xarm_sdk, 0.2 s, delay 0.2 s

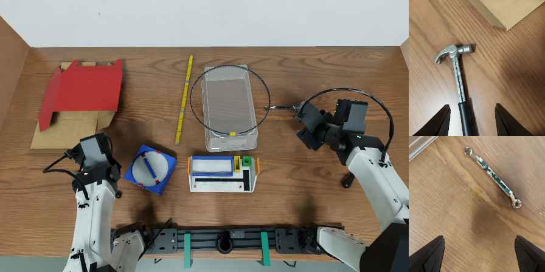R 344 -259 121, 58 14 -80, 63 -70 33, 60. L 203 402 104, 22 56 -80, 79 -58 -19, 39. Camera 32 53 820, 37 2 -93, 0 -100 -2
right.set_servo_cartesian([343.7, -259.0, 120.9, 157.4, -29.9, 53.5])
right.set_gripper_position(556)
left.set_servo_cartesian([202.8, 402.3, 103.8, -166.3, -34.8, 45.8])
left.set_gripper_position(361)

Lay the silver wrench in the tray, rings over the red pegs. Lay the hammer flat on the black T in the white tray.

right.set_servo_cartesian([422.0, -261.6, 118.7, 168.9, -21.2, 77.6])
right.set_gripper_position(385)
left.set_servo_cartesian([196.1, 449.6, 81.3, -155.8, -30.7, 52.2])
left.set_gripper_position(293)
